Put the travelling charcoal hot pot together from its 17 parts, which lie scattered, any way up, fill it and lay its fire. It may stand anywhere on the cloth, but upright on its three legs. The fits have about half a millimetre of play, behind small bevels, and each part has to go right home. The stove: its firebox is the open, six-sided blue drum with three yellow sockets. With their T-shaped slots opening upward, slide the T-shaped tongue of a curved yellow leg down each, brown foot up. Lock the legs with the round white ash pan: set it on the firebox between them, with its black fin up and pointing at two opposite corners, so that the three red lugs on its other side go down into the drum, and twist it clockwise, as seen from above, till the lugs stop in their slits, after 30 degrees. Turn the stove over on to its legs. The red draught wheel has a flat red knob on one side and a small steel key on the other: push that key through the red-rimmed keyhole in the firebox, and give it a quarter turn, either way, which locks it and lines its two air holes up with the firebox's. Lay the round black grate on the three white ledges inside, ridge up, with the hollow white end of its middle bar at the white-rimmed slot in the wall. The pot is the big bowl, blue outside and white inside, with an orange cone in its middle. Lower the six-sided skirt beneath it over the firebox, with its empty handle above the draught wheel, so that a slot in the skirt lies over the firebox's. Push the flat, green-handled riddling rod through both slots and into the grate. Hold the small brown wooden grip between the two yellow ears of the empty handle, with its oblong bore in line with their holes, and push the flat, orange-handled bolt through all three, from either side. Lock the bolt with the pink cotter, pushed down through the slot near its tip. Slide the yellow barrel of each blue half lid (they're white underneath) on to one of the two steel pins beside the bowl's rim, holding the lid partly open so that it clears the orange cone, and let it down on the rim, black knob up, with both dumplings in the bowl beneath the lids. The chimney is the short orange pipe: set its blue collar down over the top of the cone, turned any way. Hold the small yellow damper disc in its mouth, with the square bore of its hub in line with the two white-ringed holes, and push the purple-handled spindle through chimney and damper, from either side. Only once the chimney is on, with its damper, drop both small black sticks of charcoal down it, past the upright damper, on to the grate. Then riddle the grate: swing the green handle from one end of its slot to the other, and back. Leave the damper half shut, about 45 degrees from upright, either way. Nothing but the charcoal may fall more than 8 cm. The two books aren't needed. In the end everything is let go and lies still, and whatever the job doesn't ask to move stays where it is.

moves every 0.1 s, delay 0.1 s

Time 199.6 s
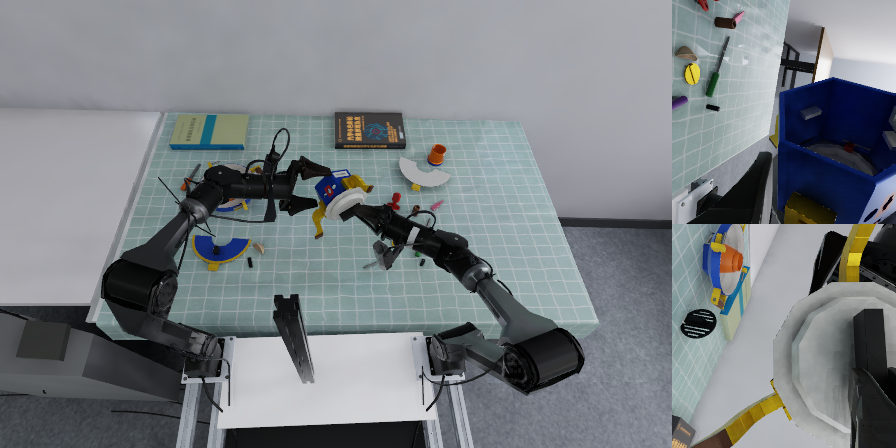C559 R511667362416510554480403487010 L494665375592533521530406515098

R498496501498500504491
R498496501498500504491
R499496502498500504491
R499496502498500504491
R499496502498500504491 L501501501
R499496501498500504491 L503502502
R499496501498500504491 L506503503
R498496501498500504491 L509503503
R498496501498500504491 L511503503
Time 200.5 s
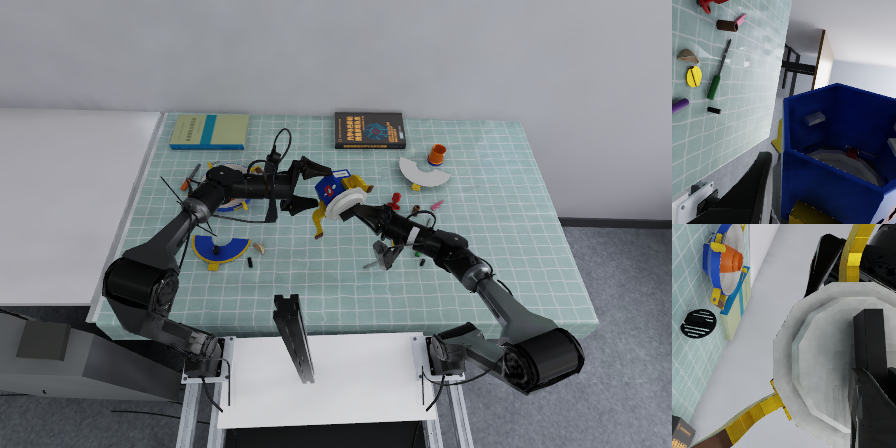C559 R511667362416510554480403487010 L494666376592533521531406516098

R499496502498500504491 L512501503
R499496502498500504491 L509499503
R499496502498500504491 L508498503
R499496501498500504491 L508498502
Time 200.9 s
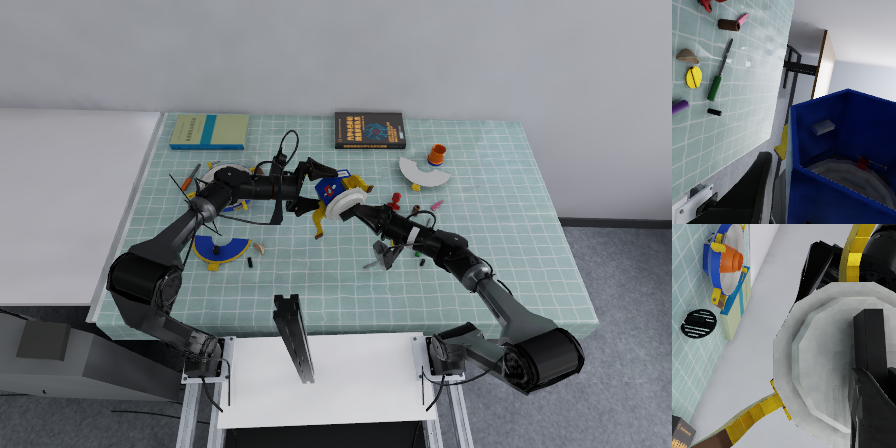C559 R511667362416510554480403487010 L497668377592534521531406516098

R499496501498500504491 L508498502
R498496501498500504491 L509498502
R498496501498500504491 L509498502
R499496502498500504491 L507497502
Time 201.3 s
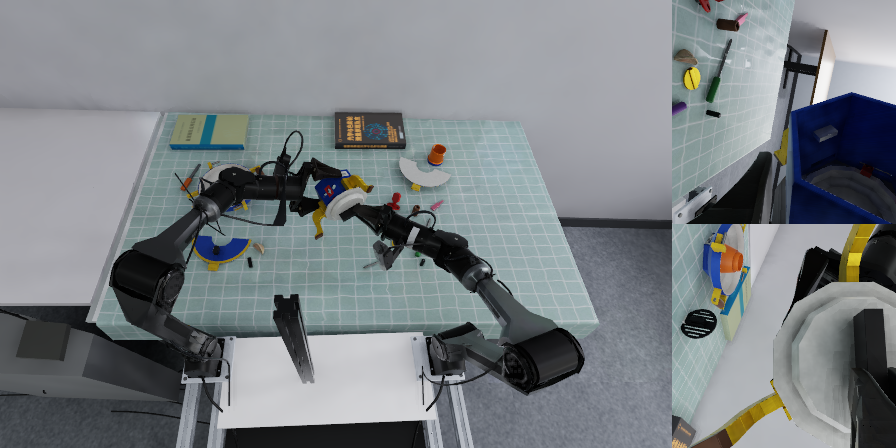C559 R511667362416510554480403487010 L500669377592534521531406516098

R499496502498500504491 L505496502
R499496502498500504491 L505496501
R499496502498500504491 L504496501
R498496501498500504491 L503496500
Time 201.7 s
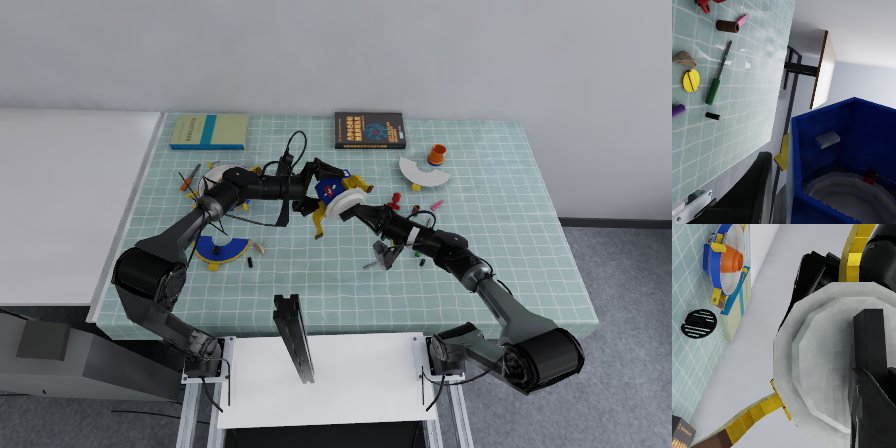C559 R511667362416510554480403487010 L501670378592534521531406516098

R498496501498500504491 L502495500
R499496502498500504491 L502495500
R499496502499500504491 L502495500
R499496502499500504491 L502495500
R499496501499500504491 L502495500
R499496501498500504491 L501495500
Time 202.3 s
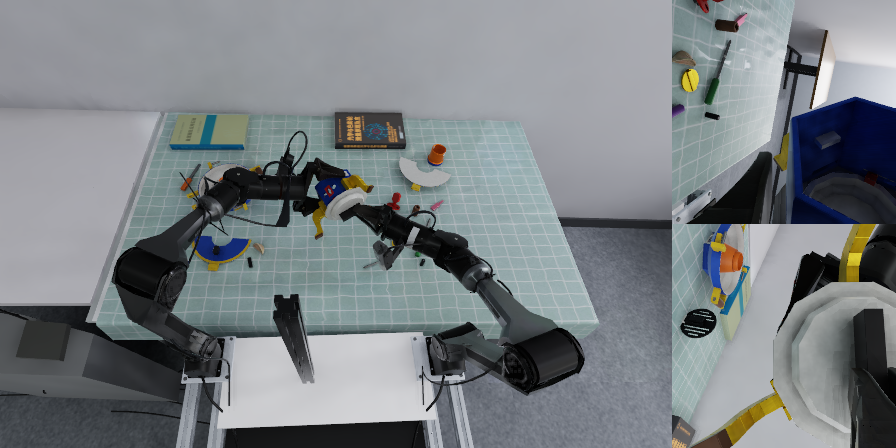C559 R511667362416510554480403486010 L501669378592534521531406516098

R498496501498500504491 L501497500
R498496501498500504491
R499496502498500504491
R499496502498500504491
R499496502498500504491
R499496501498500504491
R498496501498500504491 L500499500500500500460
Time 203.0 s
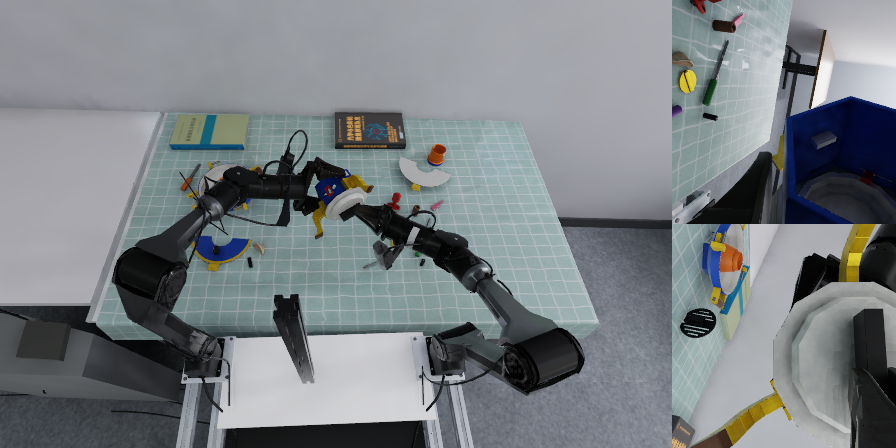C559 R511667362416510554480403486010 L502669378592533521531406515098

R498496501498500504491 L500499500500499500460
R499496502498500504491 L500500500500499500460
R499496502498500504491 L500500500500500500460
R499496502498500504491 L500500500500500500460
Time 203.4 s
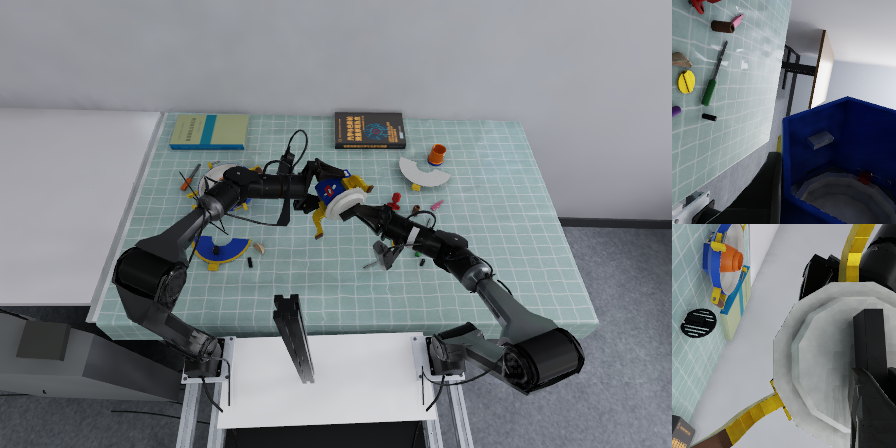C559 R511667362416510554480403487010 L502668378592533521530406515088

R499496501498500504491
R498496501498500504491
R498496501498500504491
R499496502498500504491
R499496502498500504491
R499496502498500504491
R499496501498500504491
R498496501498500504491
R498496501498500504491
R499496502498500504491
R499496502498500504491
R499496502498500504491
R498496501498500504491
R498496501498500505491
R499496502497500506491
R499496502496500508491
R499497502494499510491
R499497502493499512491
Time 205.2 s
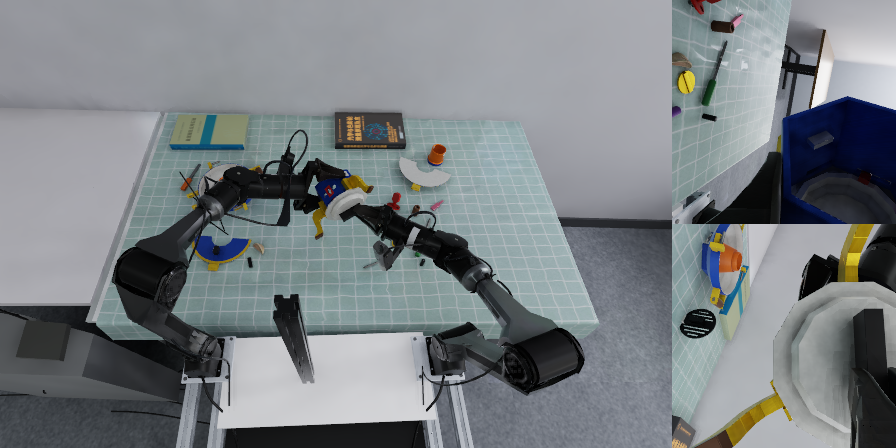C559 R512667362416509554481403487010 L502668378592533521531406515088

R499497502493499513491
R499497502494499512491
R498496501493499512491
R498495501493499511491
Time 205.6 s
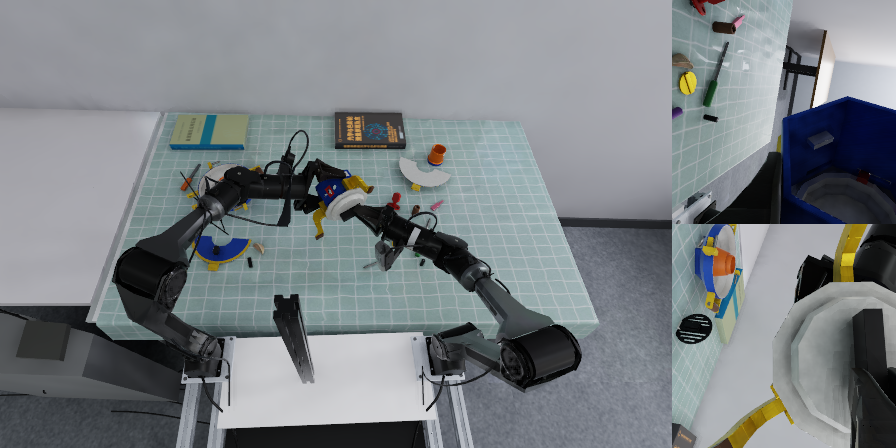C559 R512668362416506553486402488010 L502669378592534522531406515088

R498495501493500510491
R498495501492500510491 L499498500
R498495501492499510491
R499495502492500510491
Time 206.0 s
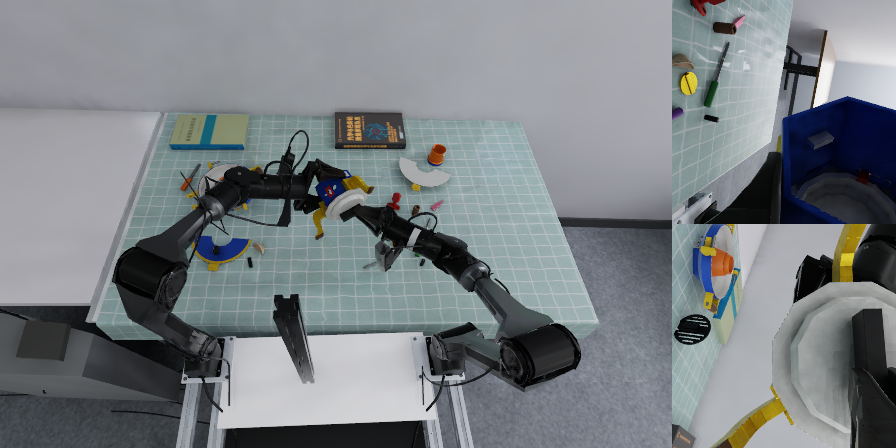C559 R512668362416505553486402488010 L502669378592534522531406515088

R499494501492500510491
R498495501492499510491
R498495501492499510491
R498494501492499510491
R498494501492500510491
R498494501492500510491
R499495501492499509491
R499494502493500509491
R498494501492500510491
R498494501493500509491
R499495501493500509491 L500496500
R499494502493500509491 L500493500
R499494502493500509491 L500490500
R499494502493500509491 L500487499
R499495501493500509491 L500488499
R499495501493500509491 L501489499
